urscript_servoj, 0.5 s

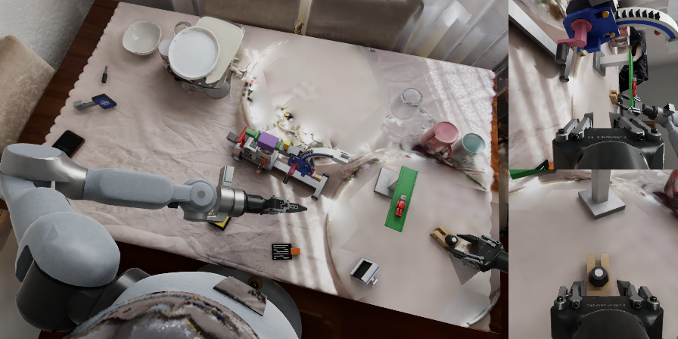R joints -30 33 -13 46 17 11 -74, 489 -469 31, 23 57 -79, 92 -38 0, 53. L joints 47 -30 43 -114 -124 0 1, 350 -29 113, 43 -82 -38, 9 -38 92, 26. Camera 100 -12 1011, 31 16 -94, 46 -89 0
servoj([-0.5173, 0.5809, -0.2306, 0.7973, 0.2991, 0.1868, -1.2909]) # right
rq_move(123) # right
servoj([0.8180, -0.5320, 0.7424, -1.9964, -2.1667, -0.0043, 0.0166]) # left
rq_move(190) # left

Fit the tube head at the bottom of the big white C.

servoj([-0.4947, 0.5877, -0.3184, 0.7839, 0.3393, 0.1966, -1.2485]) # right
rq_move(122) # right
rq_move(189) # left
